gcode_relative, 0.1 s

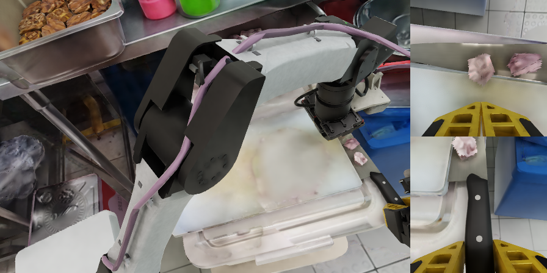R 311 -135 14, 54 47 -70, 65 -76 0, 23. L 416 11 42, 13 -8 -99, -73 -69 -4, 0. Camera 51 26 561, 43 35 -83, 41 -90 -17

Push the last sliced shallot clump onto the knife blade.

T1 G91 G1 X0.0 Y0.0 Z0.0 A0.0 B0.0 C0.0 S0.0
T2 G91 G1 X0.3 Y-0.8 Z-4.1 A0.0 B0.2 C-0.4 S0.0
